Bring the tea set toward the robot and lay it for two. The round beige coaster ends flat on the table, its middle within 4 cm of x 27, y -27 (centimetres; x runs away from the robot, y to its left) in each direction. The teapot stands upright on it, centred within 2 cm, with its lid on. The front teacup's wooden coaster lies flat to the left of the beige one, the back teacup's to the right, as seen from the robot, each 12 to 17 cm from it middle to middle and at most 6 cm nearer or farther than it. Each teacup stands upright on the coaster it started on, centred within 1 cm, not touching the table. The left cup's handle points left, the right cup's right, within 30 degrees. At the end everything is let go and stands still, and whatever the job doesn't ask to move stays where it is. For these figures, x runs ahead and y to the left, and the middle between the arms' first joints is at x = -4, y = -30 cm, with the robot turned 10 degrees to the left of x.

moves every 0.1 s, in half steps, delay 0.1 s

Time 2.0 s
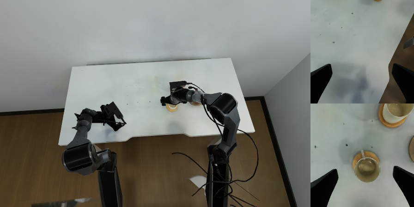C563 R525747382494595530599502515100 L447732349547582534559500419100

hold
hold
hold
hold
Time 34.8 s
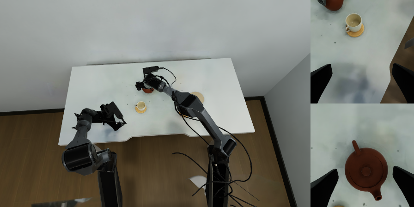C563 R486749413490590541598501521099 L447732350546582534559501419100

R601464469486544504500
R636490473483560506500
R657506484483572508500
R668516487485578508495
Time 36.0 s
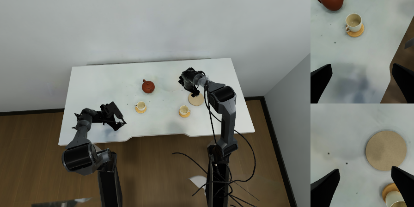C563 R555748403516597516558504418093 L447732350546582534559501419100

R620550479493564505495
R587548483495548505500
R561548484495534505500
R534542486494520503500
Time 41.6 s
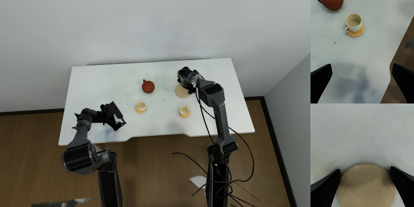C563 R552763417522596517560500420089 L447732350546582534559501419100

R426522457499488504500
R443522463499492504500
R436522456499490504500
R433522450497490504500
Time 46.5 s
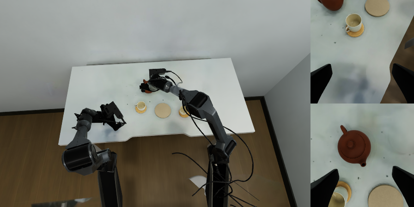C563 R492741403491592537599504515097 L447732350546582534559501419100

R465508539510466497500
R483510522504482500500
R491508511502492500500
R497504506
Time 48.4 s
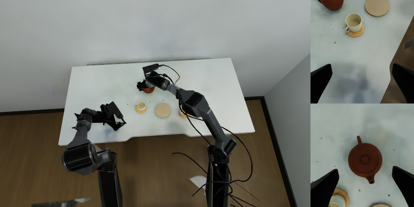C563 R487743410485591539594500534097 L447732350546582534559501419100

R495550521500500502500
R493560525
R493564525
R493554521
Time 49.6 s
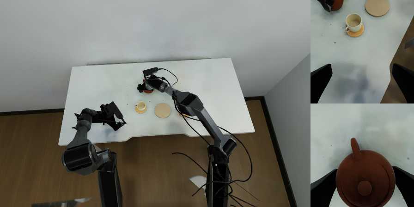C563 R485759416484591539594502534093 L447732350546582534559501419100

R500502498500500500487
R502502500500500500491
R502504500500500500492
R502498500500500500492
R502490498
R505478493
R508466487
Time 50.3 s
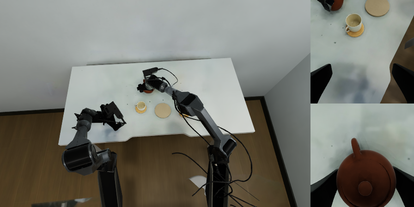C563 R485759416484591539594502534088 L447732350546582534559501419100

R519456471
R525448457
R532448435
R536450421507500505490
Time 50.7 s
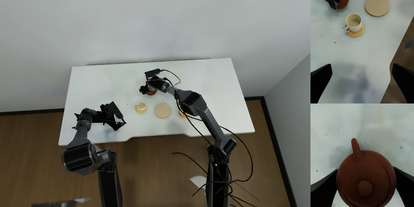C563 R491757410487592536594500534088 L447732350546582534559501419100

R541458406507498507490
R546466398507498507490
R548472397507498507490
R548474397507498507490
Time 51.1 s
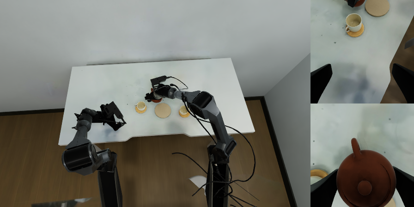C563 R501754394487592536594500533088 L447732350546582534559501419100

R541480410507498505490
R536484421507500505490
R523492443507500505490
R515498458505500505490
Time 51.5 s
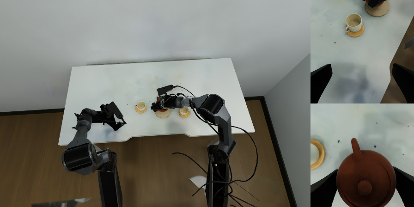C563 R509754378487592538594500533088 L447732350546582534559501419100

R503502479505498505490
R497504492505498505490
R492502499504498503490
R492504501
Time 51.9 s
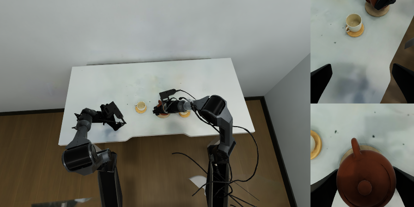C563 R511756375485591539594501533088 L447732350546582534559501419100

R496508499
R496508497
R498504496
R498504496
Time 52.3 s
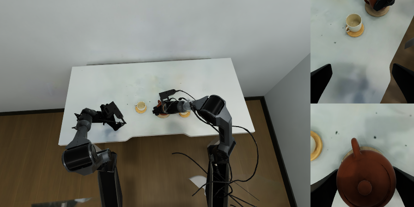C563 R511757375484590540594502533088 L447732350546582534559501419100

R500504496
R500504496
R499502494500498500514
R499502494500498498513
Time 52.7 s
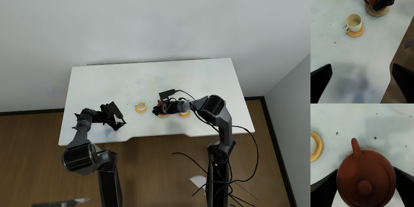C563 R510757375484590540594502533088 L447732350546582534559501419100

R501502496500498498509
R504500498
R504500498
R504500500
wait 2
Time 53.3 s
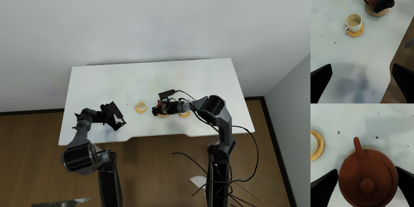C563 R510757375483590540594502534099 L447732350546582534559501419100

hold
R500494498500502502500
R498486496500500504500
R499466490
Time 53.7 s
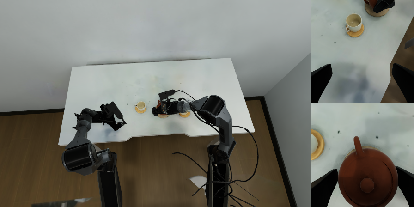C563 R510757375483590540594502535099 L447732350546582534559501419100

R500446486
R507424479
R517414474
R531412462
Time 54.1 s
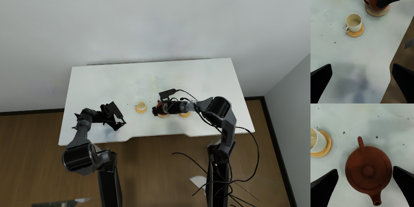C563 R510749372481590540594504535099 L447732350546582534559501419100

R544416452
R554432447
R558446446500502498500
R547466458
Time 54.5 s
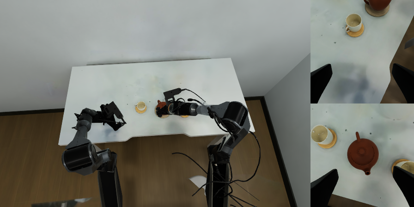C563 R516737364481590540594504535099 L447732350546582534559501419100

R536480469
R520488485
R509492495
R504492500
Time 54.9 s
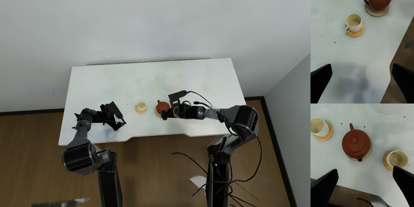C563 R522734359483590540594502535099 L447732350546582534559501419100

R502494500
R502492500
R500492502
R500494502
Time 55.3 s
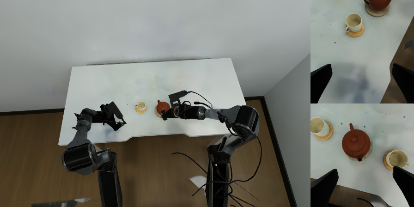C563 R522734359483590540594502535099 L447732350546582534559501419100

hold
hold
hold
hold
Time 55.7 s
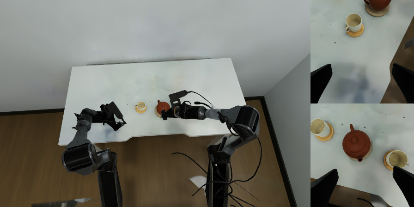C563 R522733359482590540594503535099 L447732350546582534559501419100

hold
hold
hold
hold
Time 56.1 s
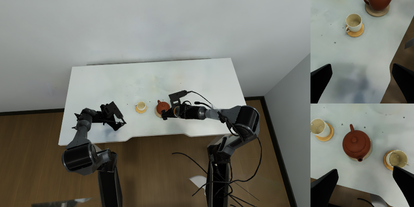C563 R522733359482590540594503535099 L447732350546582534559501419100

hold
hold
hold
hold
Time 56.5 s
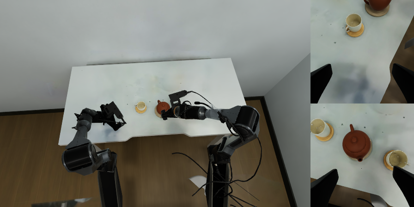C563 R522733359482590540594503535099 L447732350546582534559501419100

hold
hold
hold
hold
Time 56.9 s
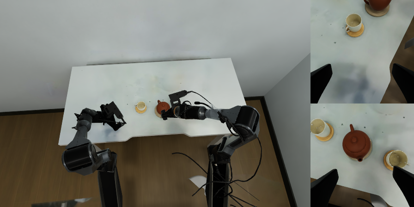C563 R522733359482590540594503535099 L447732350546582534559501419100

done
